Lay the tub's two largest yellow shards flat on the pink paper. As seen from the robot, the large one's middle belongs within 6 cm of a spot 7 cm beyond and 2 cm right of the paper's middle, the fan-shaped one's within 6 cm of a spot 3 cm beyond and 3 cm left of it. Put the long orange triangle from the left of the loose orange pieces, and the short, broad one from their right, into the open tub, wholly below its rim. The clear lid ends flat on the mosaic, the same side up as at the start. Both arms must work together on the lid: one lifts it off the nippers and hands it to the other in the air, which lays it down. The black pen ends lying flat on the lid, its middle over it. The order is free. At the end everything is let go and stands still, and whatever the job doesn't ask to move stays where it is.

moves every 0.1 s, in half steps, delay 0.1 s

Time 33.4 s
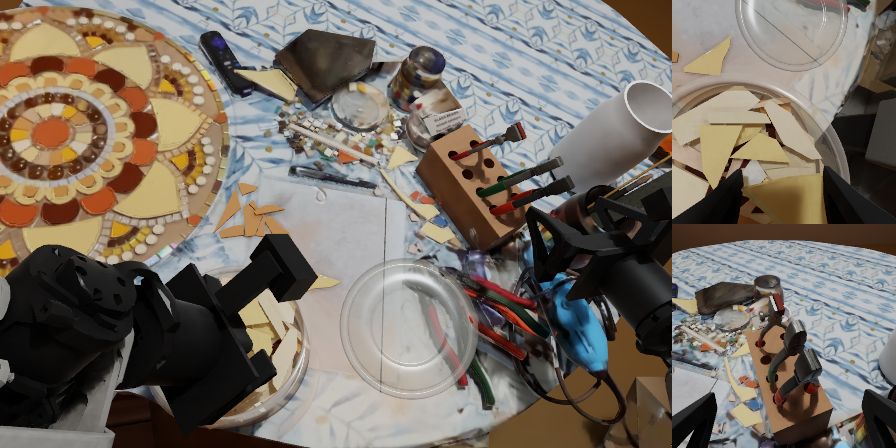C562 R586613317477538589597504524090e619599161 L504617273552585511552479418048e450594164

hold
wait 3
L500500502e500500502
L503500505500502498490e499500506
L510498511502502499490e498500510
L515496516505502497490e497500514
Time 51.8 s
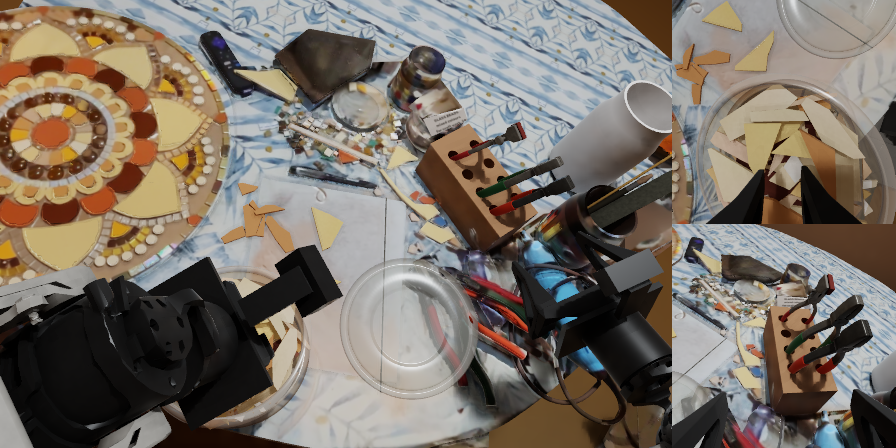C562 R580618302471536588584466542074e640591154 L501614282534587536549516414023e402533197

R486514454512480468493 L471512526527520500505
R486514454512480468495 L474506531527520498500
R486514454512478466493 L473494545531522499500e499506471
R486514456512478468495e574470517 L469496544531520501500e501512471
R488514456510480467493 L472502539533522500500
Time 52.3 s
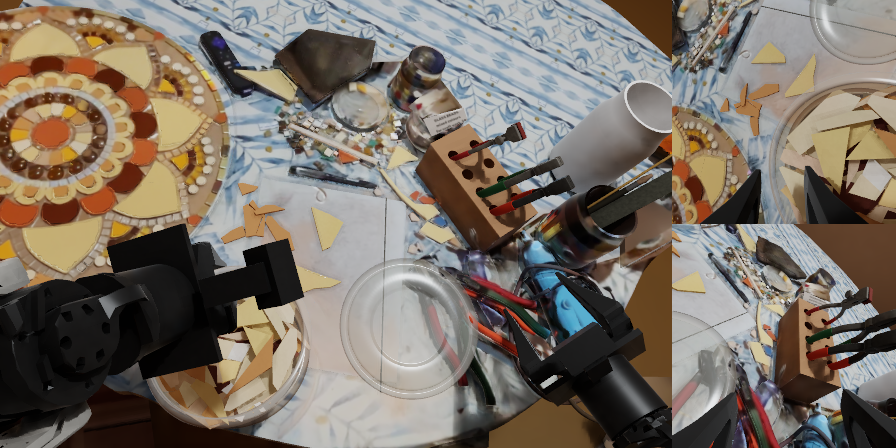C562 R576621291466536587563440550061e654584154 L495612293543575551532540414026e401533192

R488516456510480465500 L472516524527522500500
R490514456512480466493 L473508529525522500505
R486516454512480468495 L473494543531522499505
R490516455510480467493e561474537 L473492545533520500505
R488516454510480467500e562476543 L473496543531520499500e504514501
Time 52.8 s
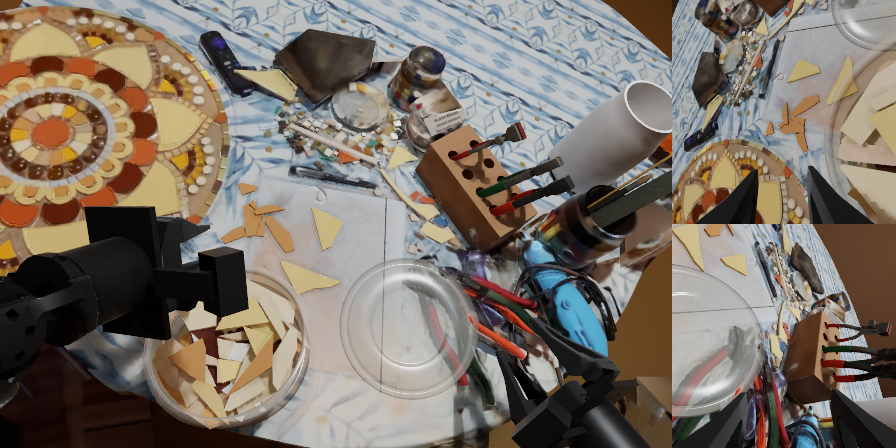C562 R572625279462539584534421552049e668579159 L490615300555560557516560422031e402535190

R488516456512478466493 L475496544531522499500e505518503
R488514462514480466495 L479502538529520499500
R487526466512482468492 L483510529527522500500
R485538468510480467495e527500550 L482502535529522499500
R486554480510482467492e517510551 L488500526516514500500
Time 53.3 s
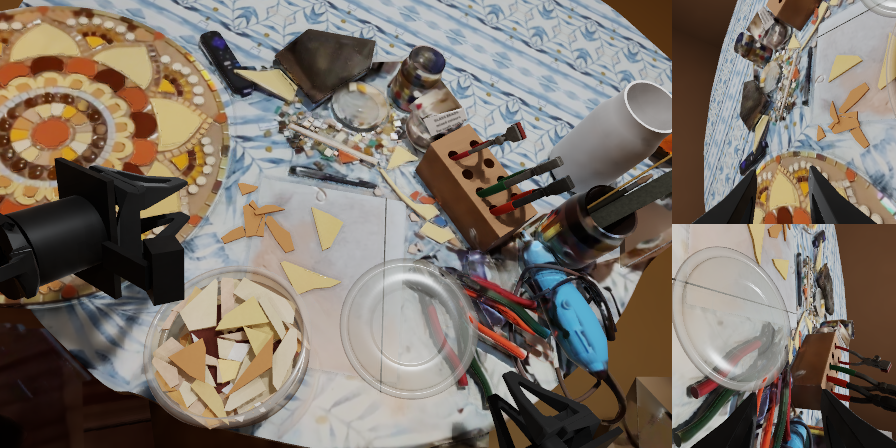C562 R567633266458543580497411546035e677576168 L483614310567543560502580440031e403538191

R492554498513484470494 L495500513
R498544510509490479500 L503498503
R494534509505492487495 L505496503
R493530504505492489500 L505496503
R495530505504494491500e485512501 L504496501
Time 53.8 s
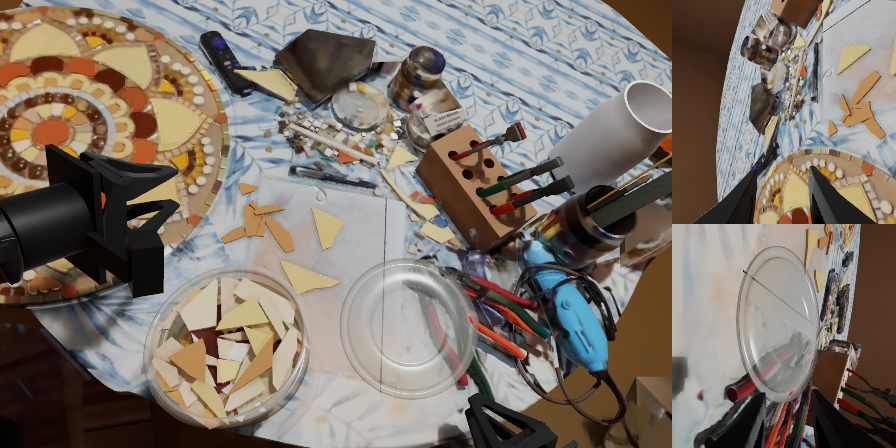C562 R565642266458545579480411540025e678578174 L483614311568543560501581441032e403539193

R499524506504496493500e485512494
R495520503501498494500
R494518501501498494500
R496516501501496494500
R495514505
